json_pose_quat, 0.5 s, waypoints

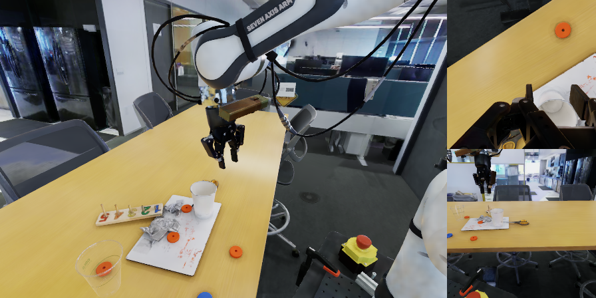R 465 26 250, -17 -9 -98, 11 99 -11, 45. Camera 115 451 547, 59 -68 -42, -74 -67 3
{"arm": {"position": [0.465, 0.026, 0.250], "rotation": [0.083, -0.062, -0.993, 0.050], "gripper": 0.045}}

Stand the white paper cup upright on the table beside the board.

{"arm": {"position": [0.561, 0.079, 0.145], "rotation": [0.003, -0.011, -0.999, 0.053]}}
